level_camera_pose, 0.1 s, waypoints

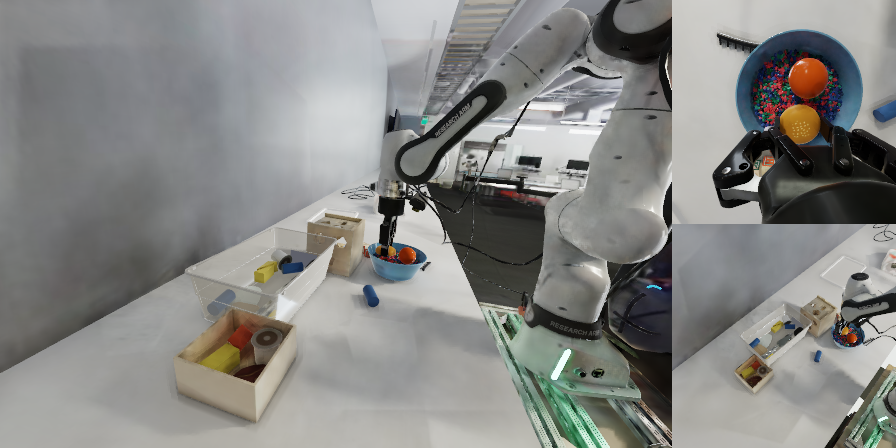R 178 297 761, 3 100 -1, -37 0 -93, 61. Camera 366, 2 28 96, 100 -8 0
R545574440503600499463500407061

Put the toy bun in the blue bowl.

R545577441501600500464500407021
